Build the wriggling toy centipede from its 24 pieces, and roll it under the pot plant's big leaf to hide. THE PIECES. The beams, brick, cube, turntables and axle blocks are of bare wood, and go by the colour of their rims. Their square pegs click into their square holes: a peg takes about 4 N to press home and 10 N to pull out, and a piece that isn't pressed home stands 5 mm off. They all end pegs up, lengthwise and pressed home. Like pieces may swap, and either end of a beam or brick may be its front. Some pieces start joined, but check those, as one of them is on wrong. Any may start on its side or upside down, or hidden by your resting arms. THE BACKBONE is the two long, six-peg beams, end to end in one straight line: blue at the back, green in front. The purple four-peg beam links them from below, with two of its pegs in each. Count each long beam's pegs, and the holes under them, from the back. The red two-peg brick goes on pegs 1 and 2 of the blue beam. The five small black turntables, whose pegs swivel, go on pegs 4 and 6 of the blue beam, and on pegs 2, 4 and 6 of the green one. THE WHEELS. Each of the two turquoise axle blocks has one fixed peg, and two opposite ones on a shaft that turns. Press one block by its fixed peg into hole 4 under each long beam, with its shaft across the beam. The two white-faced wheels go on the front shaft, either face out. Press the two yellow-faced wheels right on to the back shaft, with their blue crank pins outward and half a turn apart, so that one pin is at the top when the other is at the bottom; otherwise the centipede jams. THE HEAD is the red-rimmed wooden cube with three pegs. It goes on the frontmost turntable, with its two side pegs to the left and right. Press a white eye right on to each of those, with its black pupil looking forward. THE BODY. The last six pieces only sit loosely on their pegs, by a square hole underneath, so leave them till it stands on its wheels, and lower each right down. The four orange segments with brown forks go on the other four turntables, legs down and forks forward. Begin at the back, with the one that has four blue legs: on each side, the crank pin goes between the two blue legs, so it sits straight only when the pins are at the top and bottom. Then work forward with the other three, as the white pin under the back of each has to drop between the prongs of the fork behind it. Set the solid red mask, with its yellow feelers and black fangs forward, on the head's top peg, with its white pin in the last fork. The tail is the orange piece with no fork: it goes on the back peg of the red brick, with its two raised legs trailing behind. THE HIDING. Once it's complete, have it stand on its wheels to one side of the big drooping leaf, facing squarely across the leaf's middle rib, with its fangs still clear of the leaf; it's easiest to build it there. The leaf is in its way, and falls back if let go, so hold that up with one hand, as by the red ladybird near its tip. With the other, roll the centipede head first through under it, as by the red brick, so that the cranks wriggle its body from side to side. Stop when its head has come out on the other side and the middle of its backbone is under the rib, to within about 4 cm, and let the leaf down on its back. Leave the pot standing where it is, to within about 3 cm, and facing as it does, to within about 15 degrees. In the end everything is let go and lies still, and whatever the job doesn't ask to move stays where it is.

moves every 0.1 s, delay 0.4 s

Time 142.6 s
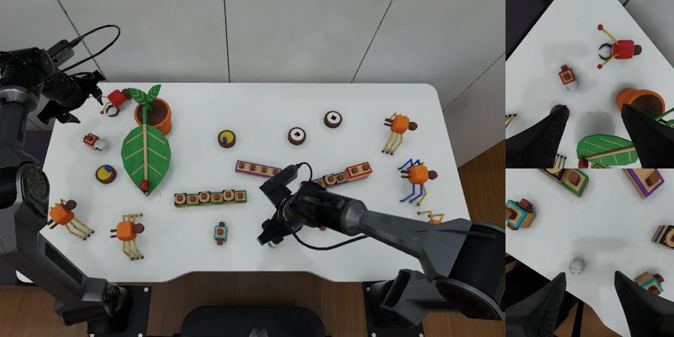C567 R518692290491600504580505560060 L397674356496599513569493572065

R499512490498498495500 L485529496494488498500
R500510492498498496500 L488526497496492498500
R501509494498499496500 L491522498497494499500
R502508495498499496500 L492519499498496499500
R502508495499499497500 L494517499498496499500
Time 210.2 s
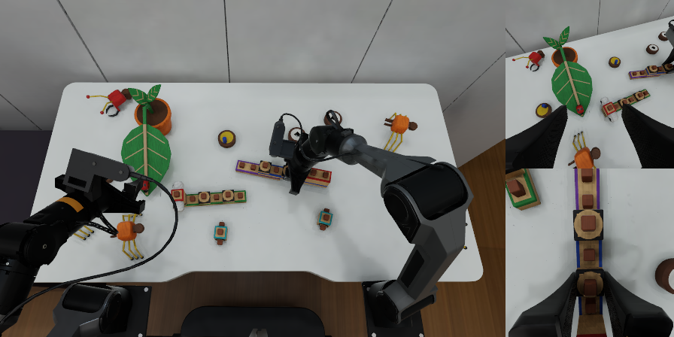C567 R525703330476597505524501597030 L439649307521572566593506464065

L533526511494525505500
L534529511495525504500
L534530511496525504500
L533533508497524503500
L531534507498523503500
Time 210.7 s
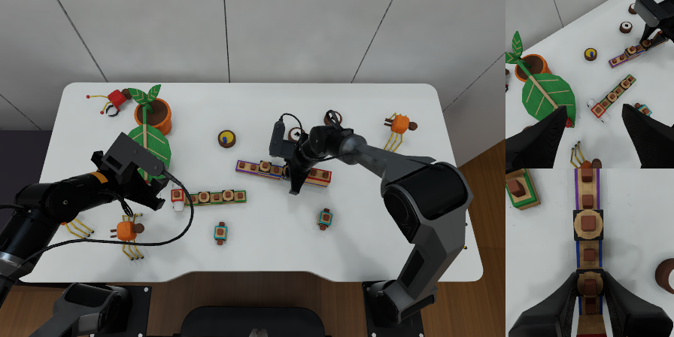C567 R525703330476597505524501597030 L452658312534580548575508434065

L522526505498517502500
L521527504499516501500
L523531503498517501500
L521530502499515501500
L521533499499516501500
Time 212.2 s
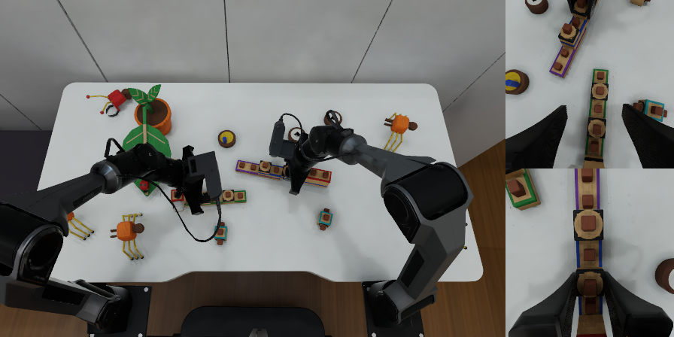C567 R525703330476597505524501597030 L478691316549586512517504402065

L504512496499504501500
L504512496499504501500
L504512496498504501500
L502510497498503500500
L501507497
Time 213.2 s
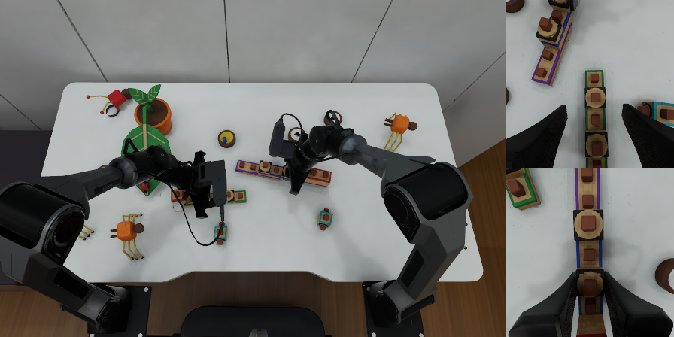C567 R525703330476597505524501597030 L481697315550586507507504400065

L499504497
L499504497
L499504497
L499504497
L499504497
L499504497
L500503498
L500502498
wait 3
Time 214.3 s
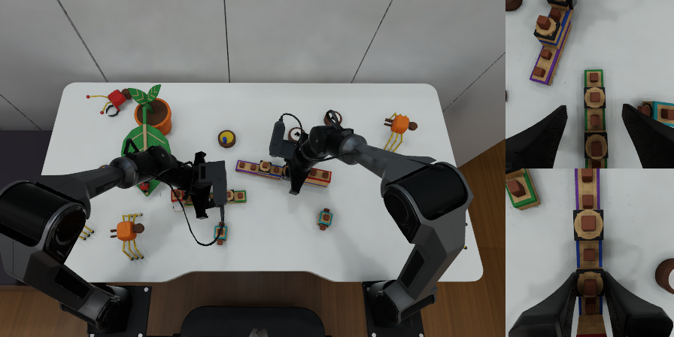C567 R525703330476597505524501597030 L481698315550586507507503400065

L504508497
L508513497
L508514497
L508514498
L506513499
L505512499
L503508499
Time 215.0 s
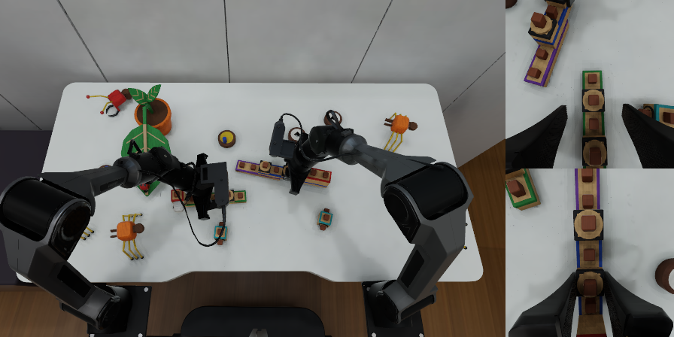C567 R525703330476597505524501597030 L483701314551586505507502400065

L503507499
L503508499
L504509499
L505509499
L503506499
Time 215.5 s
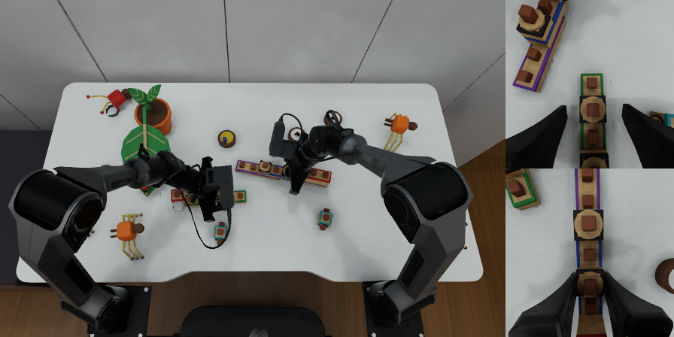C567 R525703330476597505524501597030 L485704314551586505507502400065

L502504500
hold
hold
hold
hold
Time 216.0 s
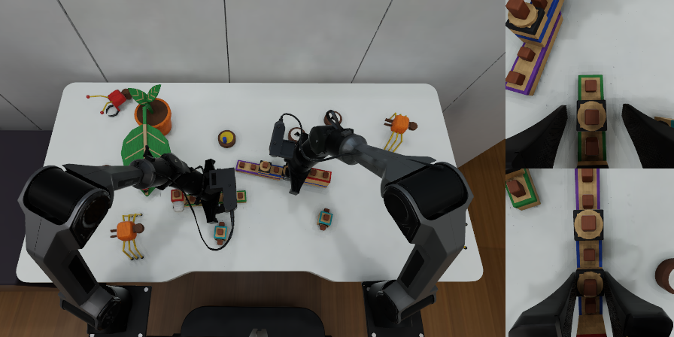C567 R525703330476597505524501597030 L486707314550586505507502400065

hold
hold
hold
hold
L500500500499500500460
L500500500499500500460
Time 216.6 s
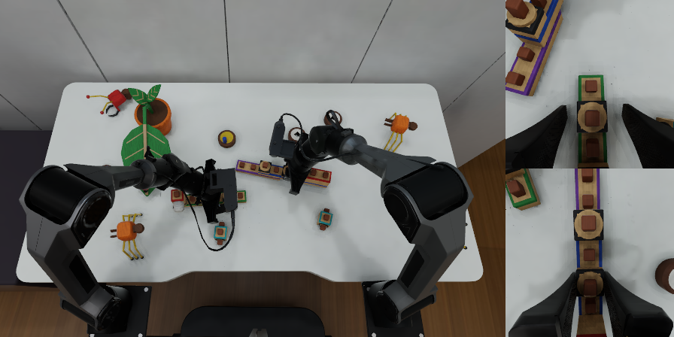C567 R525703330476597505524501597030 L486707314550586506507502400065

L500500500499500500460
L500499499500500500468
L500499499499500500470
L500499499499500500470
L500499499499500500470
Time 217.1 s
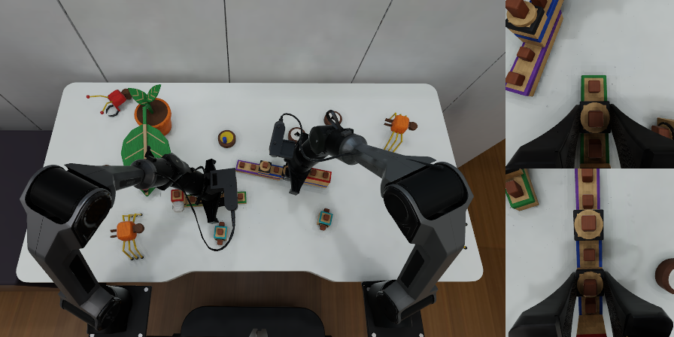C567 R525703330476597505524501597030 L486707314550586506507503400031

hold
hold
hold
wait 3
L500484499
L500469500501501499490
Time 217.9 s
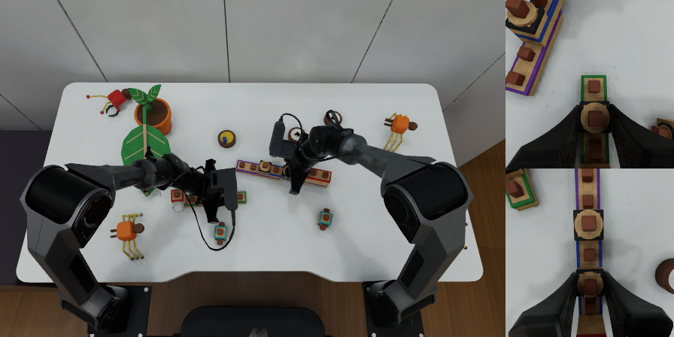C567 R525703330476597505524501597030 L486707314550587506508502400031

L499449500503501497490
L499436501504501495490
L496431500505500495490
L492430499504500496490
L487431498505499498490
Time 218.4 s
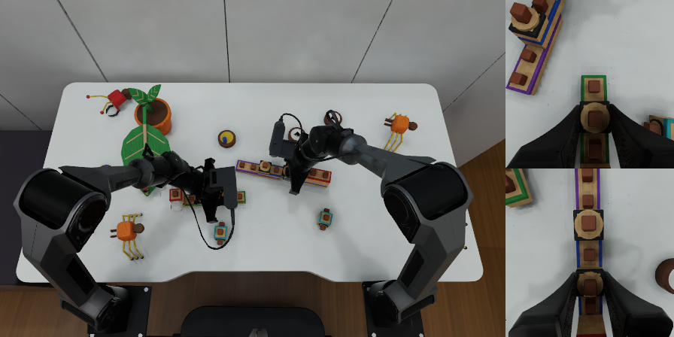C567 R525703330476597505524501597030 L486701314550587505506502400031

L484432498504500500490
L481433500504500502490
L478434503504500504490
L482440515505501505490
L486445527506502505490
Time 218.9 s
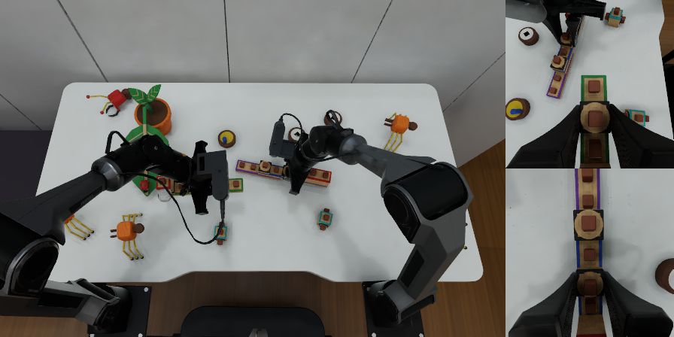C567 R525703330476597505524501597030 L484674313554584509505507400031

L496466537506503503490
L504487541505504501490
L509503540504504500490
L512516534502506500490
L514524529500508500490
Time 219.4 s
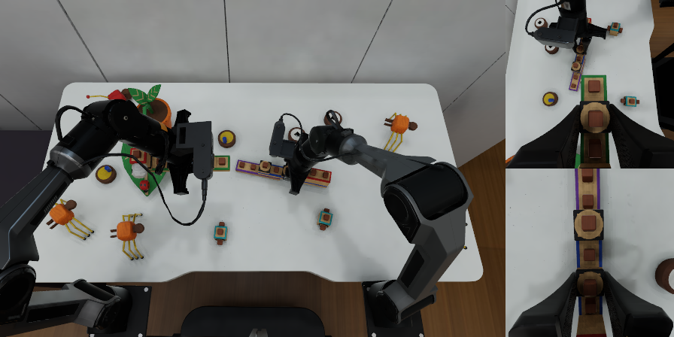C567 R525703330476597505524501597030 L478650320549586512500514401031

L515527525499508499490
L515532519497508499490
L515534514496508498490
L514534510496508497490
L513535508496507497490
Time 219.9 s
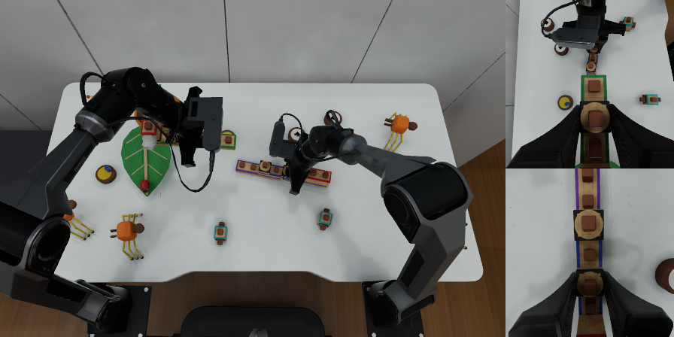C567 R525703330476597505524501597030 L482658333547588507492512401031

L513536508497505497490
L512535508498504497490
L511536509499502497490
L511534509501502497490
L509530508501501497490
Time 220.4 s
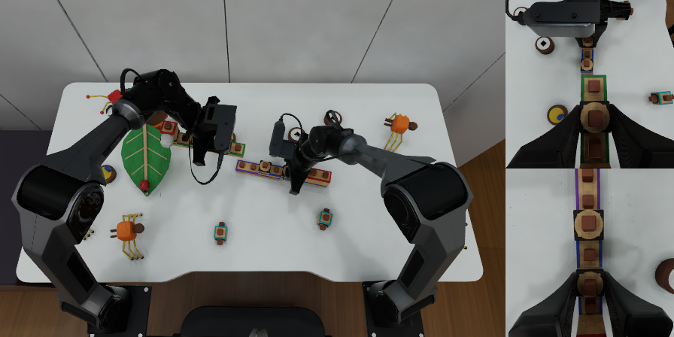C567 R525703330476597505524501597030 L486675335547588493481503402031

L508525506501500497490
L506515503
L508511502
L509509501
L510510500
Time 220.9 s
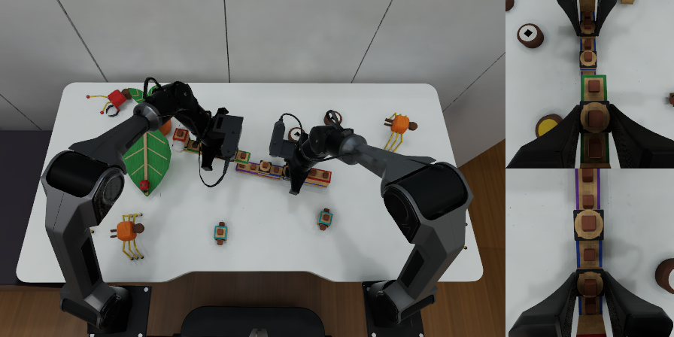C567 R525703330476597505524501597030 L489690338547588490478501402031

L510509499
L509508499
L509507500
L509507500
L509507500
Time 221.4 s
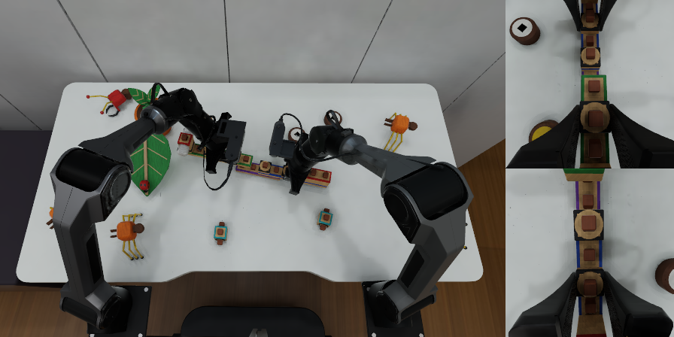C567 R525703330476597505524501597030 L491695338547588491479501402031

L507504500
L505502500
L504500500
L504499501
L503499501
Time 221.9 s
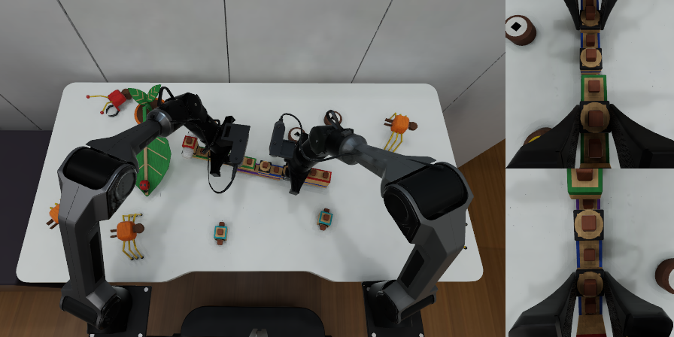C567 R525703330476597505524501597030 L493698337547588491479501402031

L503499500
L503499501
L504499501
L504499501
L503499501
L503499501
L504498501
L504498501
L503498501
L503498501
L504498501
L504499501
L504499501
L503498501
L503498501
L504498501
L504498501
L504498501
L504498501
L504498501
L503499501
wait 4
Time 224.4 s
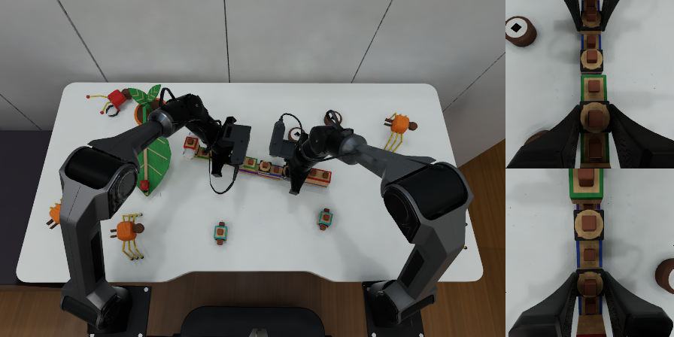C567 R525703330476597505524501597030 L494698338549587491479502402031

L502501499500500501490
L504503499
L504502499
L502502500
hold
L499501502
L499501502
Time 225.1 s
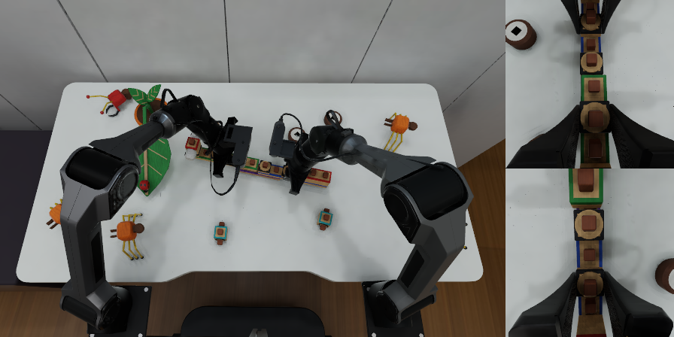C567 R525703330476597505524501597030 L495698337549587491478502402031

L499501502
hold
hold
hold
hold
hold
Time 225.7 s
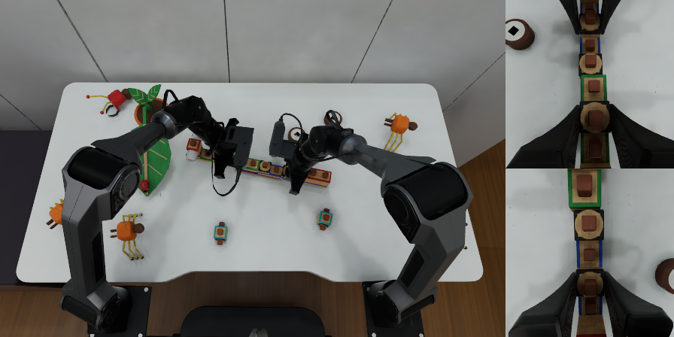C567 R525703330476597505524501597030 L495699337548587491479501402031

hold
hold
L501502500
L501504500
L501504500
L501502500
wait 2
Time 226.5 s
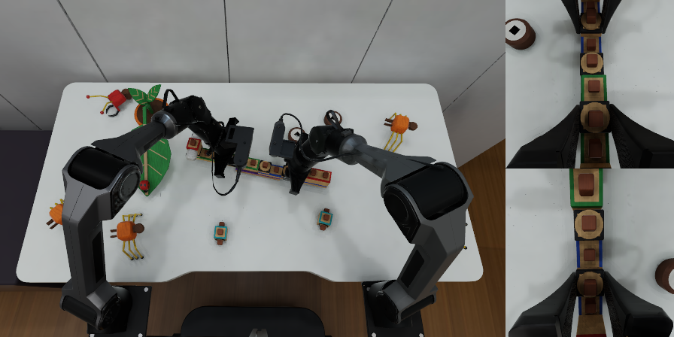C567 R525703330476597505524501597030 L495699337548587491479502402031

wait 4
L501501500501500499490
L501501500502501500490
L501502500
L501502498
L500503498
L500504497
L500504497
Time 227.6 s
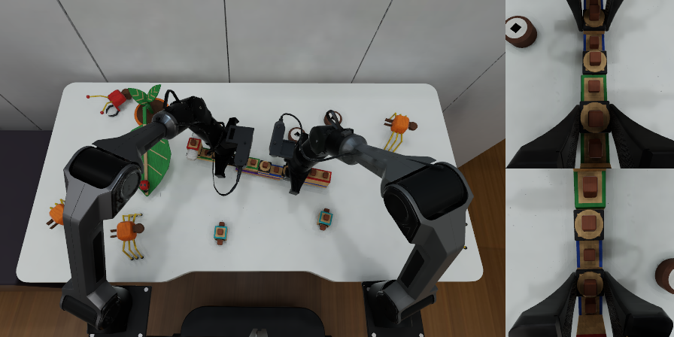C567 R525703330476597505524501597030 L495700338548587493479503402031

L500504497
L500505497
L500505497
L500505496
L500505496
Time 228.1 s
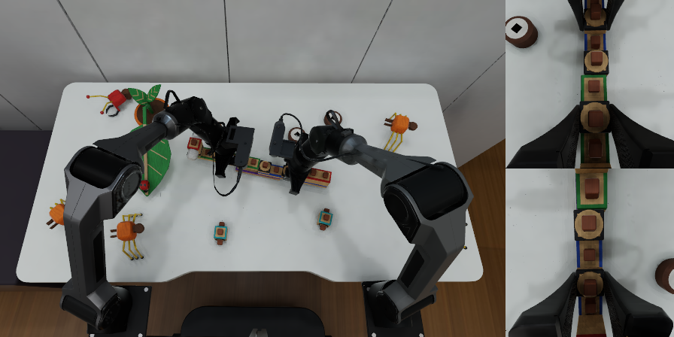C567 R525703330476597505524501597030 L495700338548587493479504402031

L500505497
L500505496
L500505496
L500505496
L499505496
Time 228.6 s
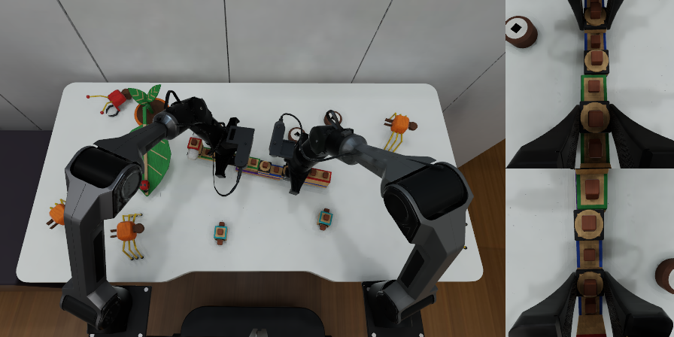C567 R525703330476597505524501597030 L496700339548587494479505402031

L500505496
L499505496
L499505496
L499505496
L499505496
L499505496
L499504497
L499504497
L499504497
L499504497
L499504497
L499504497
L499504497
L499498497
L499492496
L499488496498500500490
L499483496
L499483496
L500484498
L501485501
L501486502
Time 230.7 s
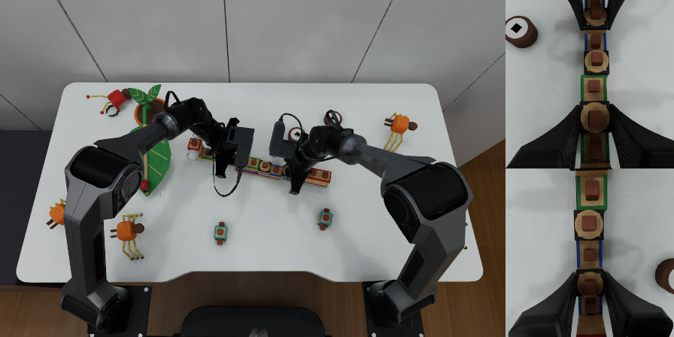C567 R525703330476597505524501597030 L495701338548587492479503402031

L501486502
L501486502
L501486502
L501488502
L501491502
L501495503
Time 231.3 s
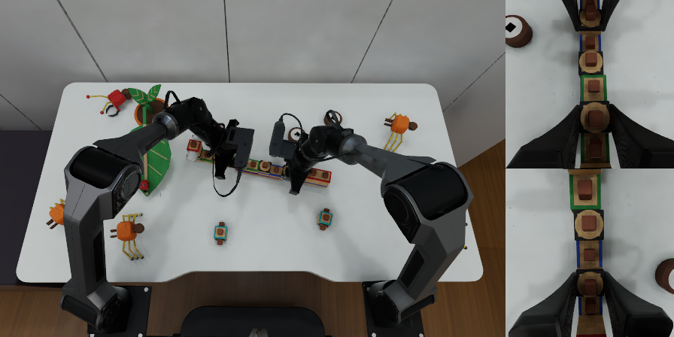C567 R525703330476597505524501597030 L495700337548587491479501402031

L501497502
L500498502
L500499502
hold
L500499501
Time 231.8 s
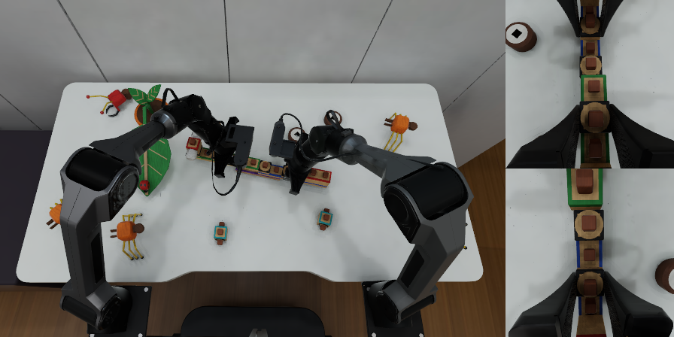C567 R525703330476597505524501597030 L495697337548587491479502402031

L500499502
L500499502
hold
L500499502
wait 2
L500501502
L500503502
L500506502
L500508502
L500507502
L500507502
L500507502
L500507502
L500507502
L500507501
L500506501
L500505501
L500505501
L500505500
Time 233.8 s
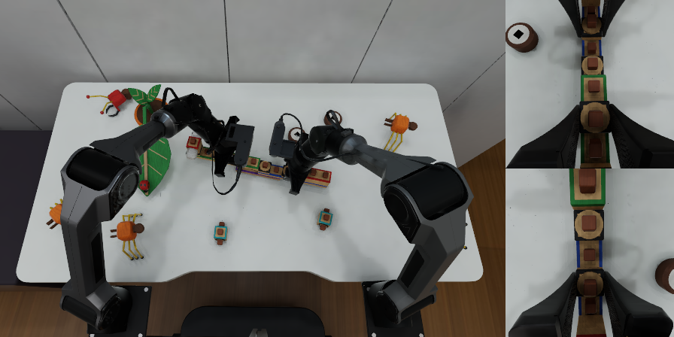C567 R525703330476597505524501597030 L495697337548587492478503402031

L500504500
L500503500
L500503500
L500503500
L500503500
L499502500
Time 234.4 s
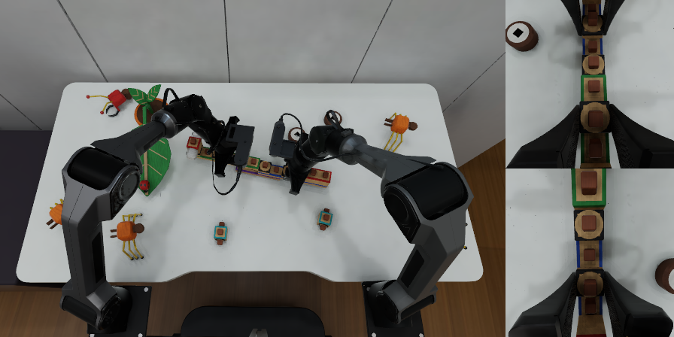C567 R525703330476597505524501597030 L495698338548587492479503402031

L499502500
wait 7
L500503499501501500490
L500506499
L500505499
L500503499
hold
hold
hold
hold
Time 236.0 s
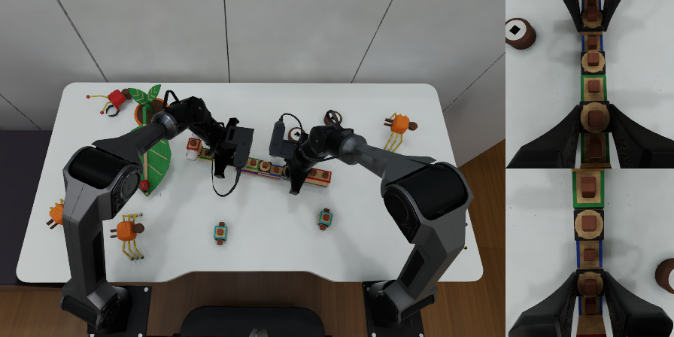C567 R525703330476597505524501597030 L495700338548587492478504403031

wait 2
L501501500
L501502501499499500490
L501502501
L501503500
L501502501
L500502501
L500503501
L500503501
L500503501
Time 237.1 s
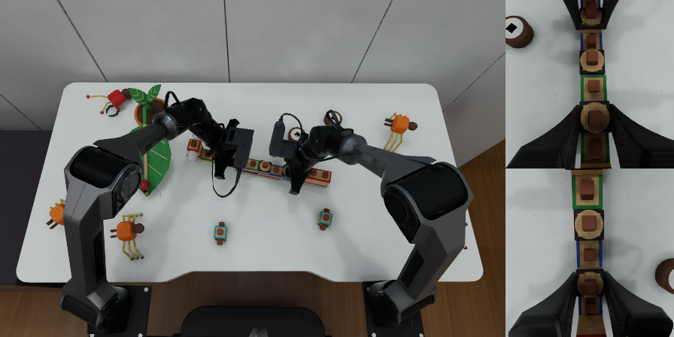C567 R525703330476597505524501597030 L495701337548587492478503402031

L500503500
L500502500
hold
hold
hold
